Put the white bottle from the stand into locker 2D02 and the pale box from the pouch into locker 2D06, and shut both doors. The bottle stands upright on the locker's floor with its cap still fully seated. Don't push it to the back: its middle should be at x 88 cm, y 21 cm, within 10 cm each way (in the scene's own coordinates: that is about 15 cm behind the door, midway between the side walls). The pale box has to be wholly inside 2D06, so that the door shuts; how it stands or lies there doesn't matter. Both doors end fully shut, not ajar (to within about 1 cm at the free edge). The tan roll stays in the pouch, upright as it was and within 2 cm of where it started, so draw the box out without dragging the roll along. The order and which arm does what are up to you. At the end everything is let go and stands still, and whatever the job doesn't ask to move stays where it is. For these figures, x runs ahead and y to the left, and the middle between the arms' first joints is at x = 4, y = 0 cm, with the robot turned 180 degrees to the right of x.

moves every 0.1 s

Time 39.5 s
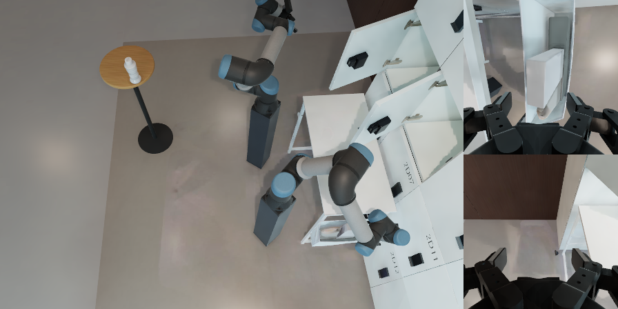C564 R590870642571570507507502400083 L680968367484592536505537407071

R441540528500492524500
R431543527500492527500
R420545524498493530500
R410545519497494532500
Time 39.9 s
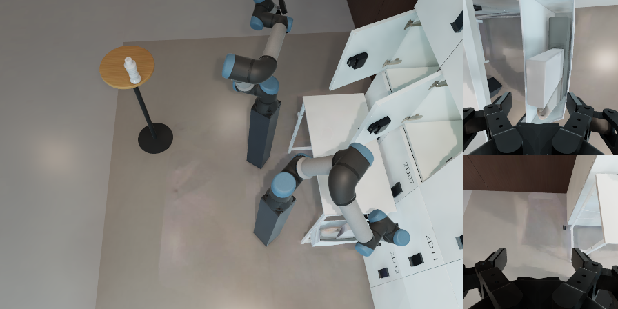C564 R574880649554584511513505401083 L680968367484592536505537407071

R399545512494495535500
R389542504492497537500
R381539495489499539500
R373533485485501540500
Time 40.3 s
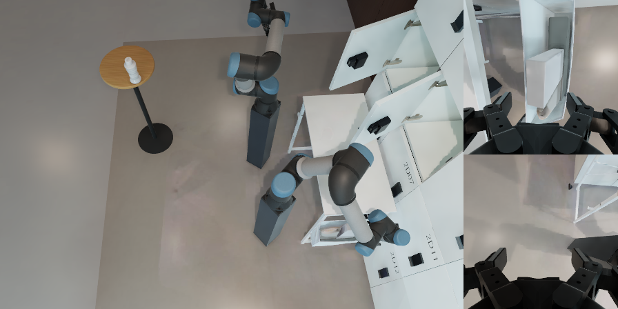C564 R549890651526596507515503401083 L680968367484592536505537407071

R401523485487502530500
R397517477484504531500
R391510468481506531500
R379504458476508534500
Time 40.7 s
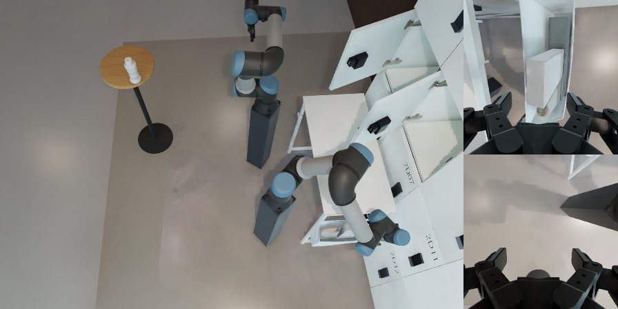C564 R523895646499600494512494401083 L680968367484592536505537407071

R402501464480507526500
R397494456476509527500
R393485449472511526500
R384475440465513528500
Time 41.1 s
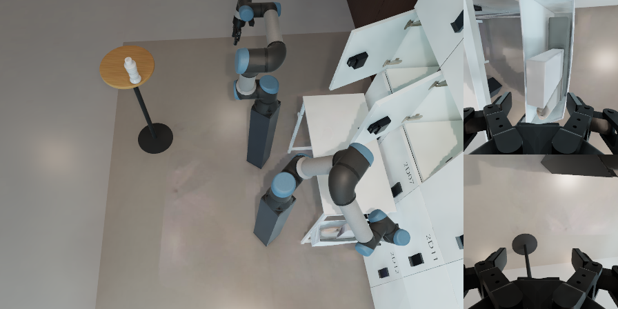C564 R497894635474594476508477403083 L680968367484592536505537407071

R407477450471511522500
R405469446467513521500
R404460443462515519500
R396450437456517518500
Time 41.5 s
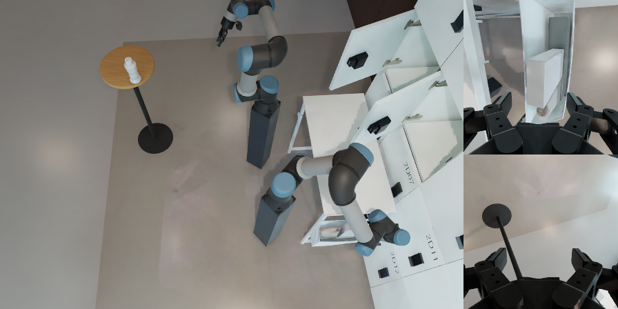C564 R473887622454577456505452412083 L680968367484592536505537407071

R418458450464514513500
R416452450460515511500
R416446452456516508500
R410439451450519506500
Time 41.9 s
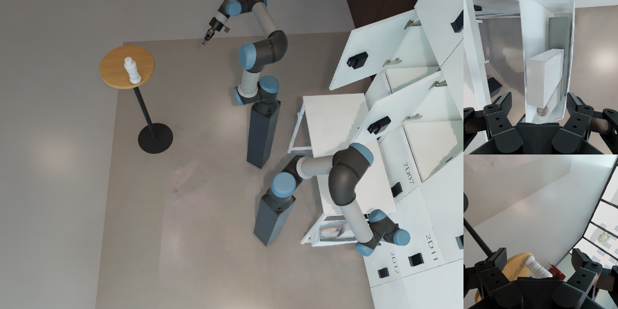C564 R452875609440553440501426433083 L680968367484592536505537407071

R406434453444521504500
R405434458441522500500
R407437465439522496500
R409444472439522492500
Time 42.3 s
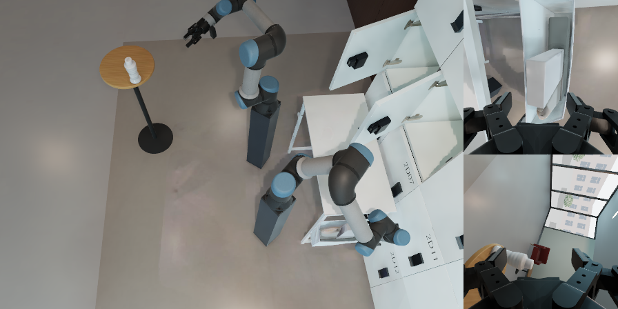C564 R432861600429525434495405469083 L680968367484592536505537407071

R411452479439522489500
R414463485440522486500
R417474489442522483500
R421485492444522481500
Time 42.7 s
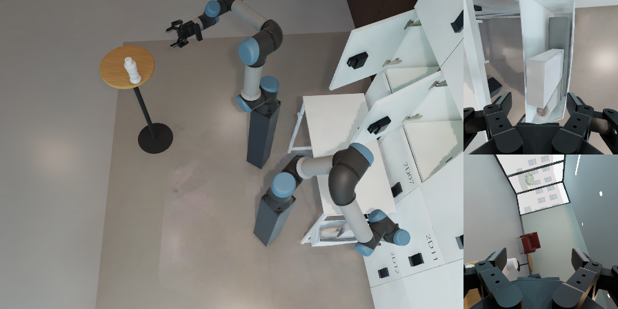C564 R409848595417498444484405527083 L680968367484592536505537407071

R425497494446522479500
R429509495449522477500
R434520495452522476500
R440530494455522475500
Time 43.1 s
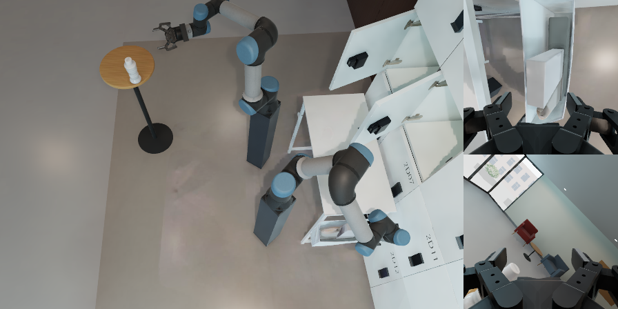C564 R391848594407493463478430568083 L680968367484592536505537407071

R447537493459522475500
R454544492462522474500
R461548490466521475500
R468551488469521475500
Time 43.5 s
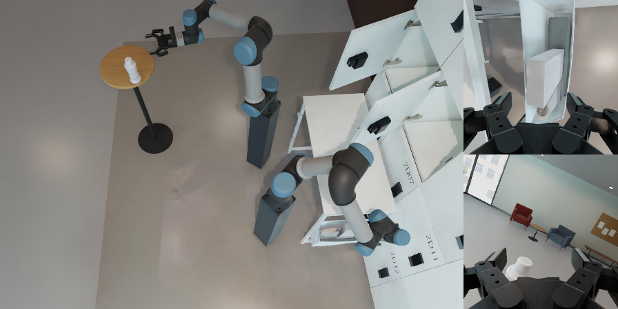C564 R380857592402504481481461590083 L680968367484592536505537407071

R475552487472520476500
R481552486476520477500
R487551486479519478500
R491548486482518480500
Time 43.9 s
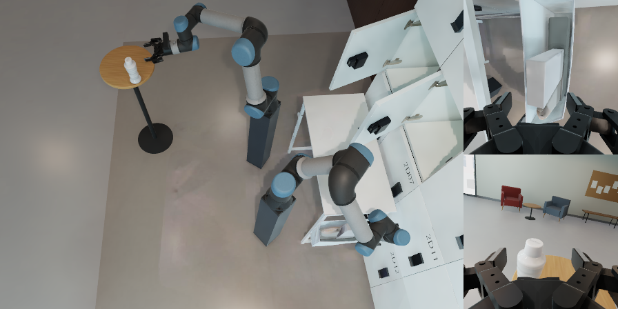C564 R375869589402520495491484598083 L680968367484592536505537407071

R495545486485516481500
R498541487488515483500
R501536488490513485500
R502531489492511487500
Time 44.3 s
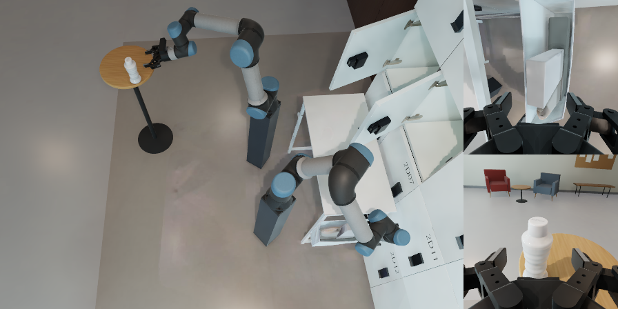C564 R374878587406533503501495600083 L680968367484592536505537407071

R503526491494509490500
R502521492495507492500
R502516494497505494500
R501511496498504496500
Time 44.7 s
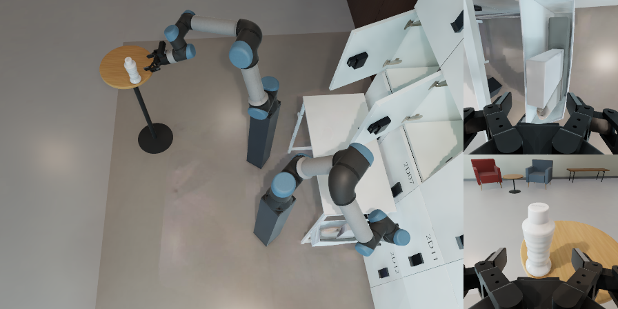C564 R375883585409541508509500600083 L680968367484592536505537407071

R500507497499502498500
R500505498
R500504498
R500503498
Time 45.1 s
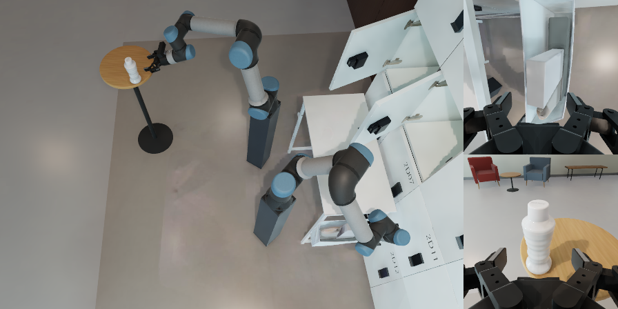C564 R375884584410542509510500599083 L680968367484592536505537407071

R500503498
R500503499
R500502499
hold
hold
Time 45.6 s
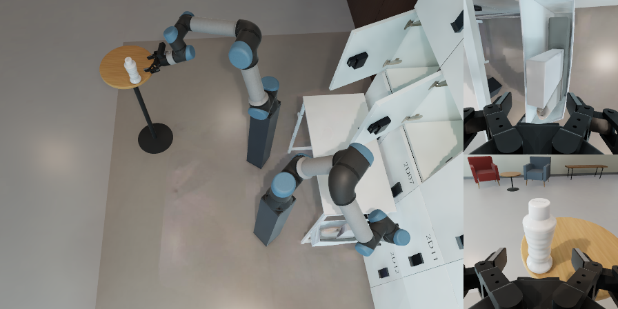C564 R375885584410542509510500599083 L680968367484592536505537407071

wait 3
R495502501 L500505502500501500500
R489505501 L500511504500502501500
R484507502 L501516506
R480508502 L501520508499502501500
R478509502 L501523509499502501500
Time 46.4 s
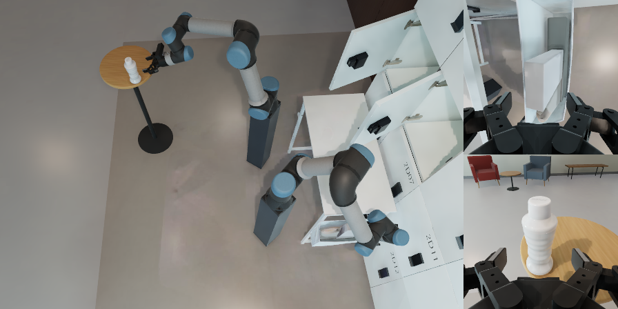C564 R372887584410542509510500599083 L680971368484592536503537407071

R477509502 L501524510498502501500
R477509502 L501524511498502502500
R477509502 L501524512498502502500
R481507502 L501520510
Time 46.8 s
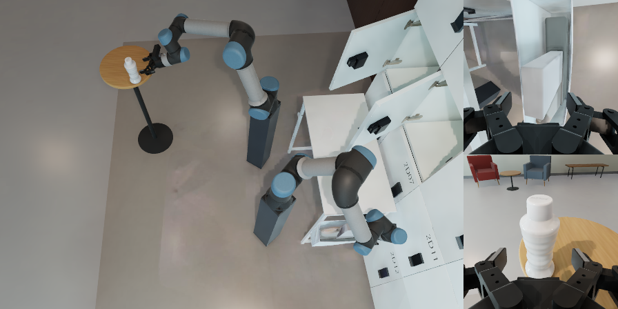C564 R366890585410542509510500599083 L681976369484593534501535406071

R481507502 L499521510
R481507502 L498521510
R480507502 L497521510
R480507502 L497521510
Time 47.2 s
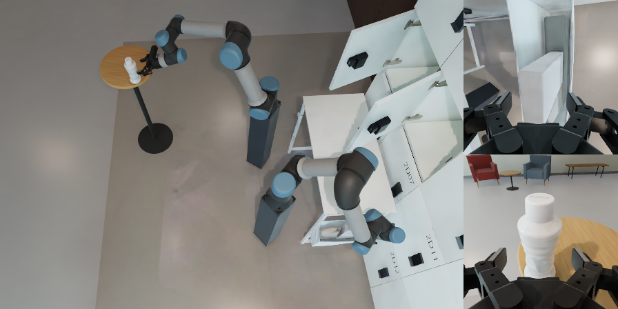C564 R362892585410542509510500599083 L681980371484593534500534406071

R481506502 L497520510
R483506502 L497519509500501501500
R484505502 L497517509
R486504502 L497516508
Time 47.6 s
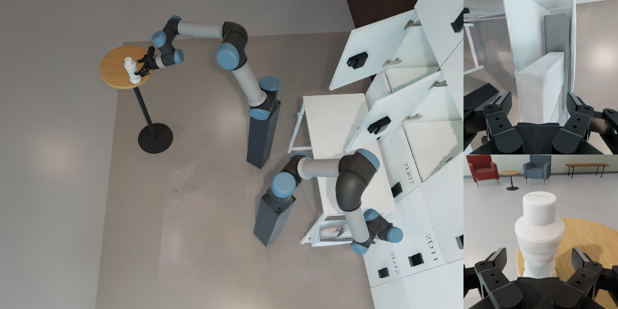C564 R358894586410542509510500599083 L680984373484593534500534406071

R487504502 L497514508
R488503502 L498513508
R489503502 L498512507
R490502501 L498511507
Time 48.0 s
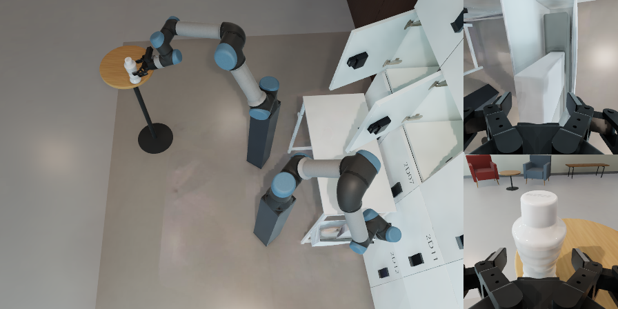C564 R355895586410542509510500599083 L680987374484593534499534406071

R491502501 L498510506
R492502501 L498509506
R492502501 L498509506
R494501501 L498507506
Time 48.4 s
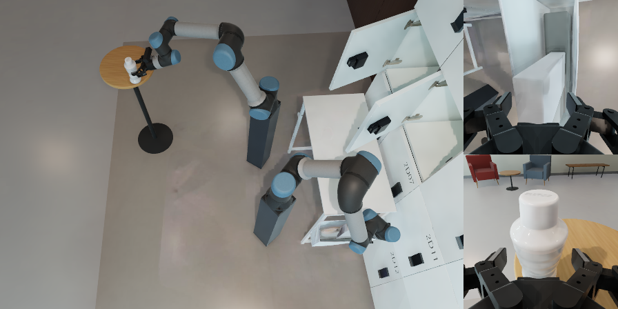C564 R353896586410542509510500599083 L679989374484593534499534406071

R494501501 L498507505
R495500500 L499506505
R495500500 L499506505
R495500500 L499506505
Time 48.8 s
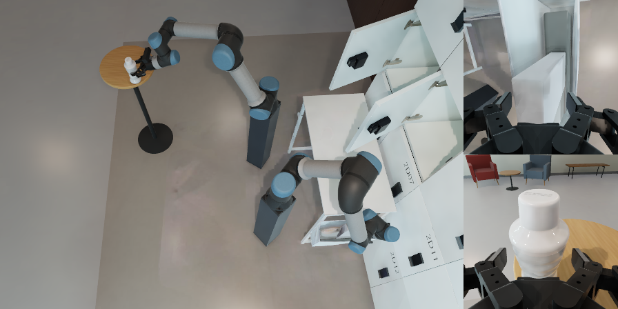C564 R352896586410542509510500599083 L679990375484593534499534406071

R495500501 L498506505
R495500501 L498506505
R495500501 L498506505
R495500501 L498506505
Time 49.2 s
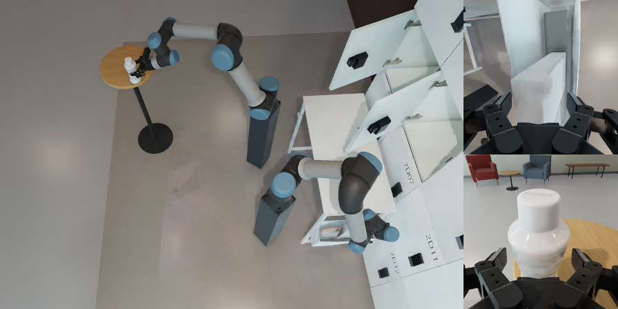C564 R351897586410542509510500599083 L679991375484593534499534406071

R495500500 L498506505
R495500500 L499506505
R496500500 L499506505
R496501500 L499506505
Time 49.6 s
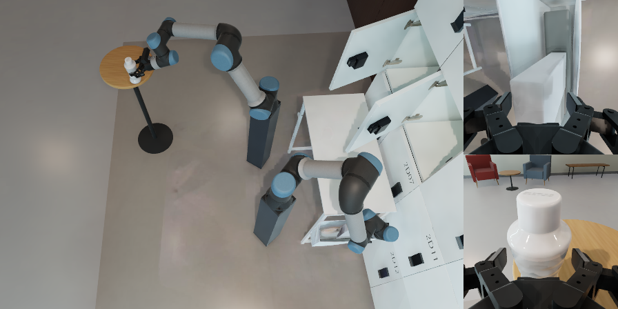C564 R350897586410542509510500599083 L679992375484593534499534406071

R497500501 L499505505
R497500501 L498504504
R498499501 L498503504
R498499500 L499503504
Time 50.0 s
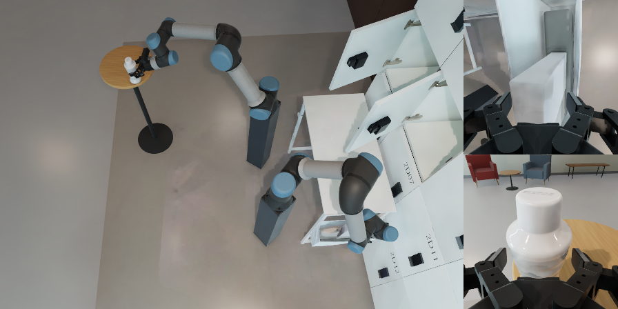C564 R350897586410542509510500599083 L679992376484593534499534406071

R499498500 L499502503
R499498500 L499501503
L500501501
hold
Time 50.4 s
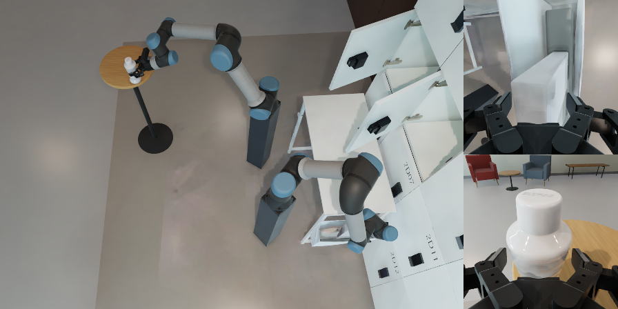C564 R350897587410542509510500599083 L679993377483593534499534406071

hold
hold
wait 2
R500501500500500499460 L500499499500500500460
R500501500500500499460 L500499499500500500460
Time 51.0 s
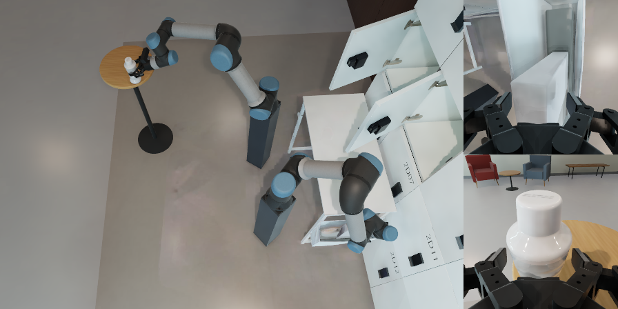C564 R350897587410542509510500599083 L679993377483593534499535406071

R500501500500500499460 L500499499500500500460
hold
R500500500500500500460 L500499499500500500460
R500500500500500500460 L500499499500500500460
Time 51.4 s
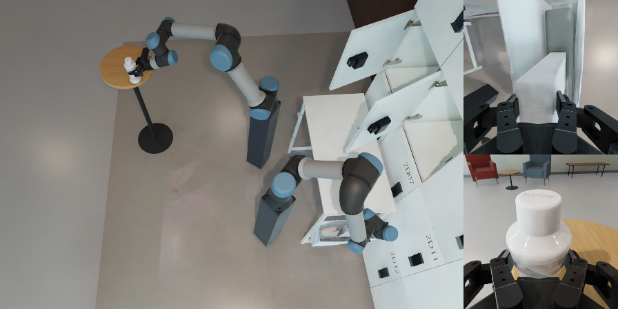C564 R350897587410543509510500599060 L679993377483592534499535406040

R500500500500500500460 L500499500500500500460
R500500500500500500460 L500500500500500500461
L500500499500500500461
L500500499500500500461
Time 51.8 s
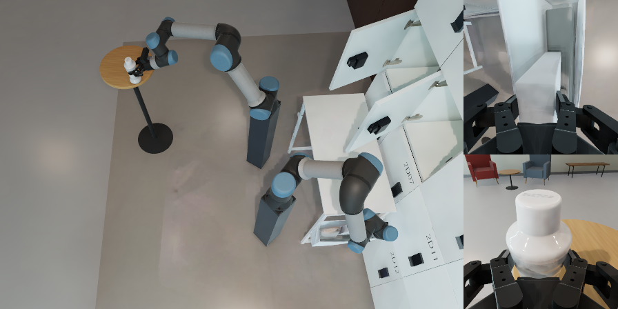C564 R350897587410543509510500599060 L679993377483592534499535406039

L500500499
L500500500
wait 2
R500497500 L501497499
R501494500 L501494499
R501490500 L501491498
R502487500 L501490498
R504482500 L501486497
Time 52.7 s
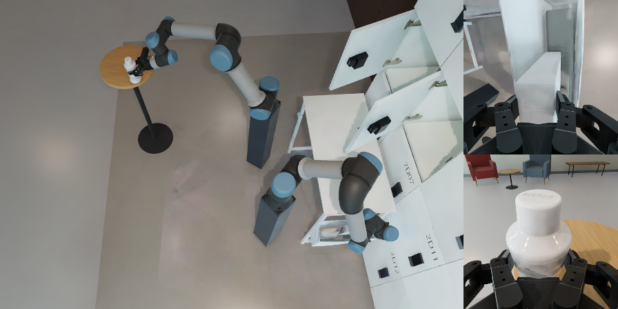C564 R350896586410543509510500599060 L679991376483592534499535406039

R507478500 L501483496
R508475500 L501480495
R510473500 L502478495
R510472500 L502477495
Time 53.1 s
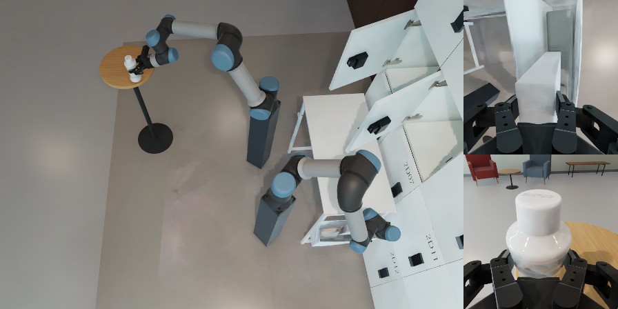C564 R351892586410543509510500599060 L679987375483592534499535406039

R511472500 L502477495
R512472500 L502477495
R514473500 L502477495
R515473500 L501477494
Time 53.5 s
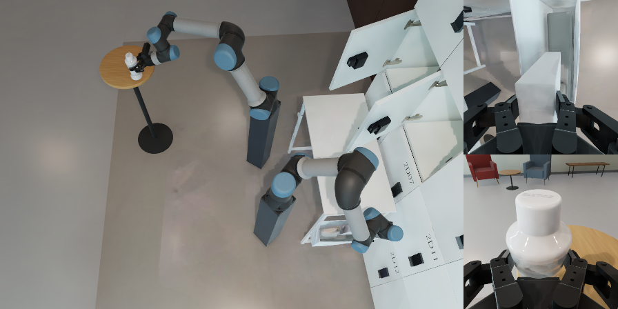C564 R354887586410543509510500599060 L679981374483592534499535406039

R516474500 L501477494
R517476500 L501477494
R517476500 L501477495
R514481501 L501482496
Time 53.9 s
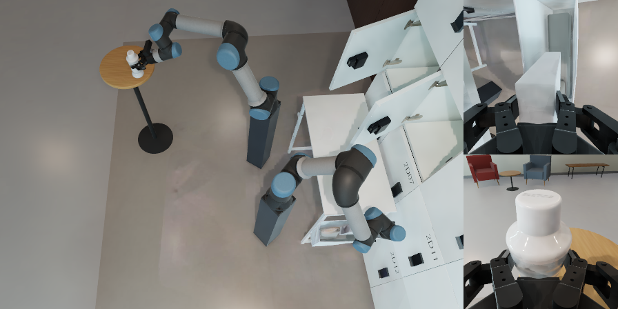C564 R357882585410543509510500599060 L680976373483592534499535406039

R515483501 L501482496499500499490
R516484501 L501482496498500499490
R518483500 L501480495
R520482500 L501479495497500500490
